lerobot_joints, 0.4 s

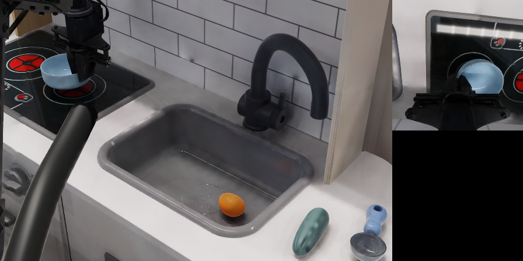R joints 37 38 -22 1 73 32, 335 277 100, 1 3 -100, -11 99 2, 4. Camera -147 -350 548, 62 54 -58, 66 -75 0
{"j1.pos": 37.4, "j2.pos": 37.6, "j3.pos": -21.5, "j4.pos": 1.0, "j5.pos": 73.0, "j6.pos": 31.8, "grip.pos": 8}

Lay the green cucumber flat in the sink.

{"j1.pos": 37.6, "j2.pos": 38.7, "j3.pos": -21.4, "j4.pos": 0.5, "j5.pos": 72.9, "j6.pos": 32.6, "grip.pos": 38}
